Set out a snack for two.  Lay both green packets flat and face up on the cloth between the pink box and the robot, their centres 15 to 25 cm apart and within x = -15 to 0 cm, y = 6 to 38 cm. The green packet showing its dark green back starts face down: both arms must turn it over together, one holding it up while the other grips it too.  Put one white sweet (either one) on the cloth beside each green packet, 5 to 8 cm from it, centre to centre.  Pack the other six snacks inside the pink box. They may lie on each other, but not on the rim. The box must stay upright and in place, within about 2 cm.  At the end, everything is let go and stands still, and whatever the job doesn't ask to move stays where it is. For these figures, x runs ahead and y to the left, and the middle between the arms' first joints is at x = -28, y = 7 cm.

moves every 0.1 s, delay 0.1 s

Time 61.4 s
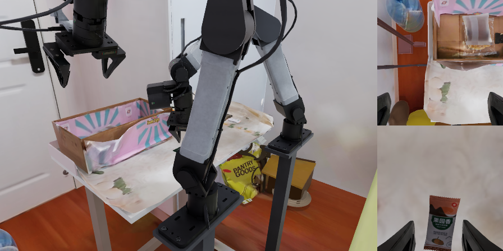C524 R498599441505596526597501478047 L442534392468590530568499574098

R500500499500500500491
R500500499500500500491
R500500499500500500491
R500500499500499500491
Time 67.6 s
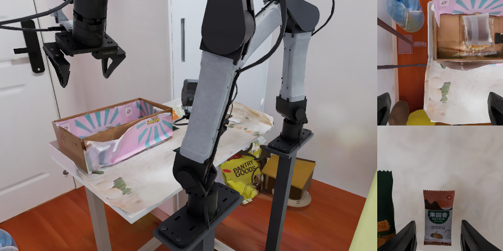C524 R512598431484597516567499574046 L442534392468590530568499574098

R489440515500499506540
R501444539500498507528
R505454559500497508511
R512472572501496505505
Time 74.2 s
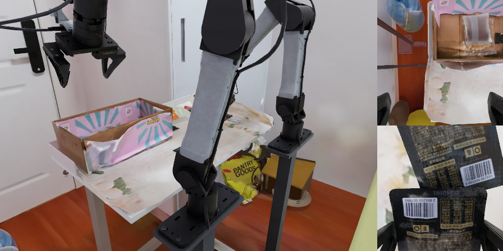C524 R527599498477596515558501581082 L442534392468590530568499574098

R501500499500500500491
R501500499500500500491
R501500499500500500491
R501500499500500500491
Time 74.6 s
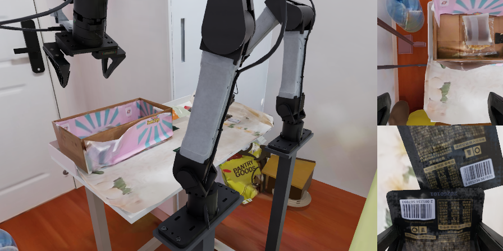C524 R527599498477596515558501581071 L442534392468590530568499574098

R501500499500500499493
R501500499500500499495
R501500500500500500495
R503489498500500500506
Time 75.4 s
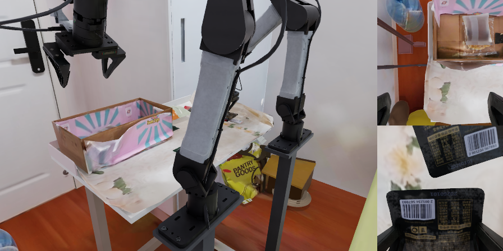C524 R532594493483598509559503581070 L442534392468590530568499574098

R456425487509504509500
R441443475506505507500
R435457471505507506500
R431468470504509505500
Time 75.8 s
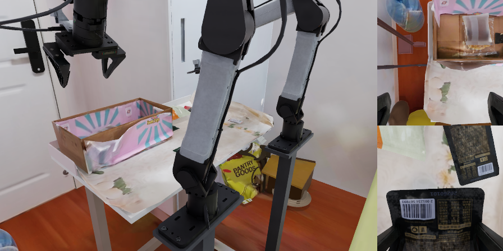C524 R518573486476596514556502583070 L442534392468590530568499574098

R432476469503511503500
R432477469503512503500
R431476469504511505500
R431476469504511505500
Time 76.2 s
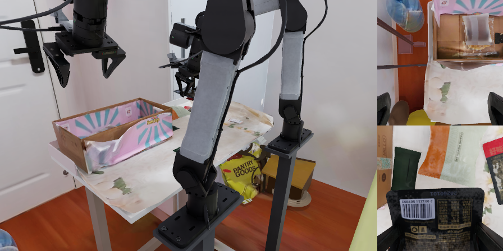C524 R495567474475595517559501581070 L442534392468590530568499574098

R433476469504510505500
R437479472504510505500
R442482474504509506500
R445494475504508506500
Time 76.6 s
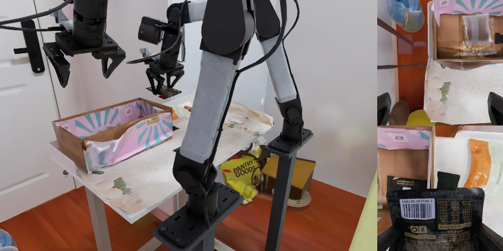C524 R474562463475595520563500578070 L442534392468590530568499574098

R446504474504508505500
R458526479504507504500
R468543485504507504500
R485552493504506503500
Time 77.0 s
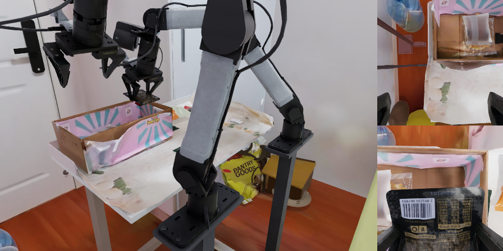C524 R457566456471593523566502575070 L442534392468590530568499574098

R497559498503505499500
R504555499503504497500
R503545499503503498500
R502534499503502498500
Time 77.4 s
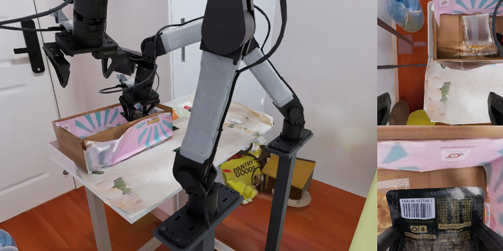C524 R454583455470592526569503572070 L442534392468590530568499574098

R503527498502501498500
R502517497
R501510497
R500506497
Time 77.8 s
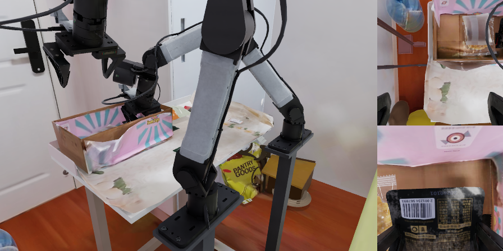C524 R455590455471592526569502572070 L442534392468590530568499574098

R499505497
R500505497
R500505497
R499505497
R499505497
R499505497
R499505497
R499505497
R499504498
R499502499
hold
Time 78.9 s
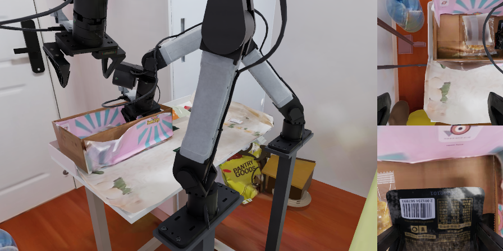C524 R455592455472592527569500572070 L442534392468590530568499574098

R499498501
R499498500
R498499500
R498499500
R499499500
R498498500
R499498500
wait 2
R499498500
hold
R499499500500500500514
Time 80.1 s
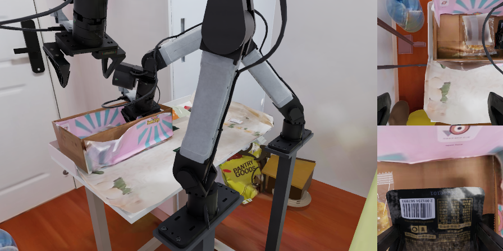C524 R455592455472592528570500572070 L442534392468590530568499574098

R499498500500500500514
R499498500500500500507
R499498500
R498498500
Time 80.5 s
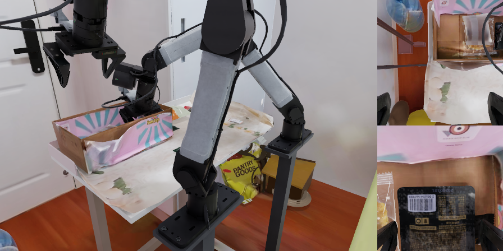C524 R455592455472592528570500572083 L442534392468590530568499574098

R499499499
R498487499
R498475500
R495451500
R494433500500500504500
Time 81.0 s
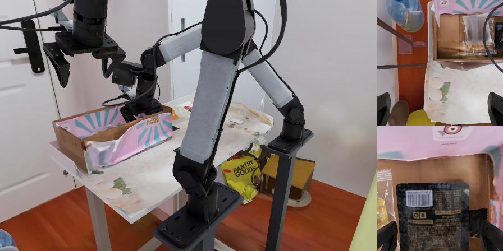C524 R457589455475593528570497572083 L442534392468590530568499574098

R499422507499495504500
R507421515498491503500
R522441531497487502513
R533458546496486503513
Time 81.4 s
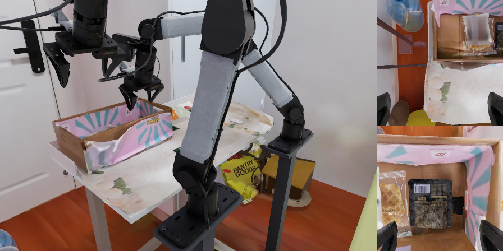C524 R459570456476594526567496574086 L442534392468590530568499574098

R547479555497486500507
R553494553497485499500
R554506549496484498500
R555511548496483498500
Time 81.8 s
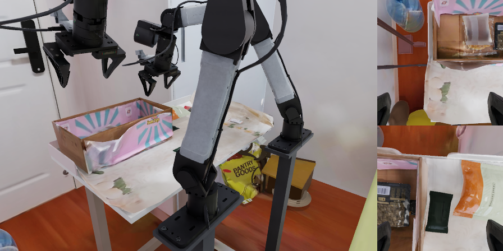C524 R473566476475594522561498579096 L442534392468590530568499574098

R554510548496482499500
R554508548496482499500
R552508547497481500500
R550510546497481501500
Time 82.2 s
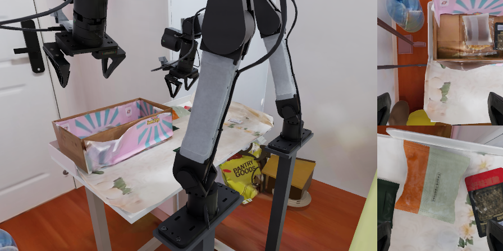C524 R493573495479596516554498584096 L442534392468590530568499574098

R543516540497481502500
R535520534497481502500
R520524521497482502500
R509531511497484501500
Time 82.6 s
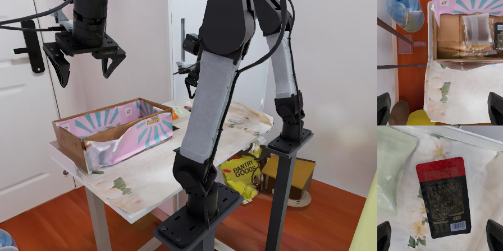C524 R508580511478597513544498590096 L442534392468590530568499574098

R503532500496488500500
R501527494495491500500
R501514495496495501500
R501507496497497502500
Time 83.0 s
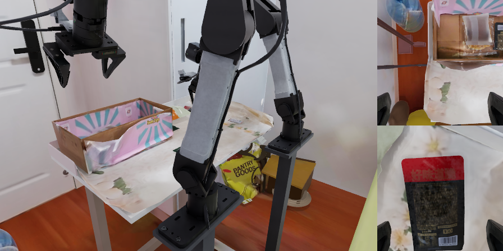C524 R509588513479597509535498594096 L442534392468590530568499574098

R501504496497498502500
R502504495496498502500
R502503495496498502500
R502503496496498502500
R502503496497498502500
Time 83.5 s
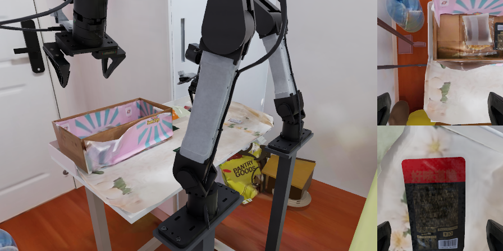C524 R509589513478597509534499594096 L442534392468590530568499574098

R502503496497498502500
R502503496497499502500
R502503496497499502500
R502503496496499502500
R502503496496499502500
R502502496497499502500
R502503496497499502500
R502503496497499502500
R502503496497499502500
R502502496497499502500
R502502496497499502500
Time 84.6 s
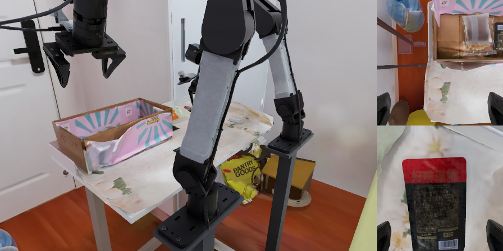C524 R509589513478597509533499594096 L442534392468590530568499574098

R502501497497499501500
R501500498498499501500
R501500498
R501500498
R501500498
R501500498
R501500498
R502503498
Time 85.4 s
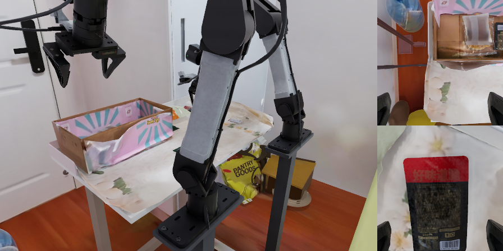C524 R509590513477597508533500594096 L442534392468590530568499574098

R503506498
R503509497
R502509498
R502509498
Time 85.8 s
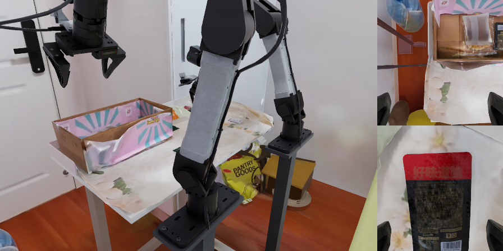C524 R509591512477597507533501594096 L442534392468590530568499574098

R501509499
R501510499
R500511500
R501513499
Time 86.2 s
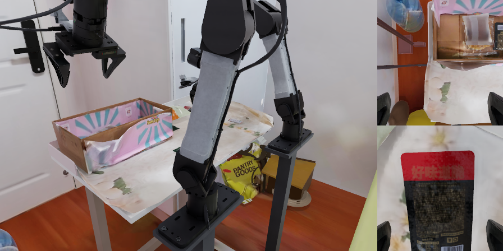C524 R509593512476597507533501595096 L442534392468590530568499574098

R501512499
R500511499
R499511499
R499512499
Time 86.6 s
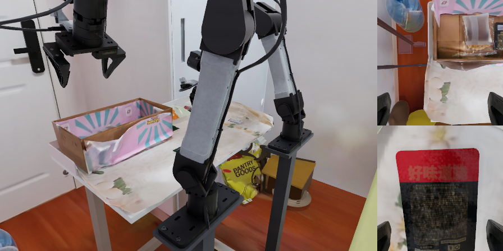C524 R509596512477597507533501595096 L442534392468590530568499574098

R499513499
R499512499
R499512499
R499512498
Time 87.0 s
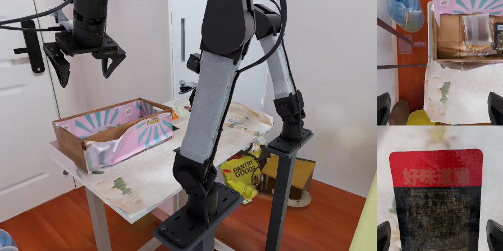C524 R509599513476597507533501595096 L442534392468590530568499574098

R500515497
R500500500500500500500
R500500500
hold
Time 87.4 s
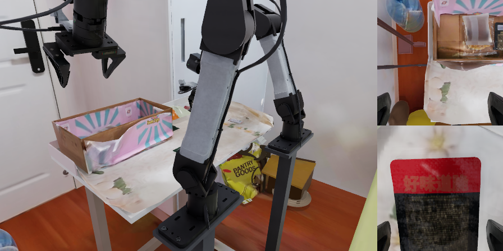C524 R508599513474596508532501595096 L442534392468590530568499574098

hold
R500501500500500500495
R500501500500500500495
R500501500500500500491
R500501500500500500491
R500501500500500500491
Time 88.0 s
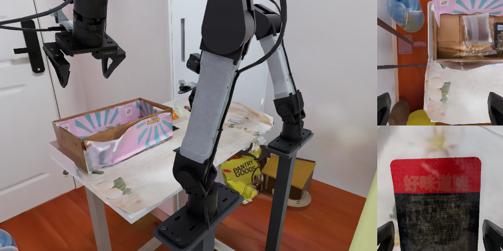C524 R508599513474596508532501595086 L442534392468590530568499574098

R500501500500500500491
R500501500500500500491
R500501500500500500491
R501501500500500500491
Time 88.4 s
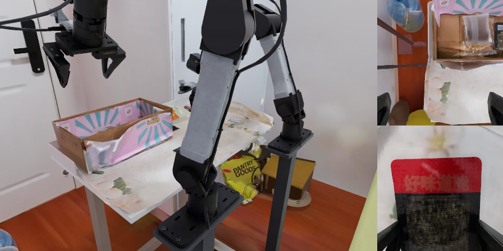C524 R508599513474596508532501595073 L442534392468590530568499574098

R501501500500500500491
R501501500500500500493
R500501500500500500495
R500501500500500500495
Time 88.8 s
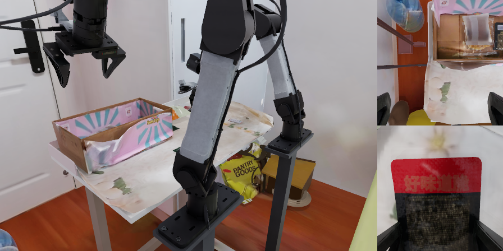C524 R508599513474596508532501595070 L442534392468590530568499574098

R502490499500500500506
R505478498
R506455495501503501500
R504432495503505503500
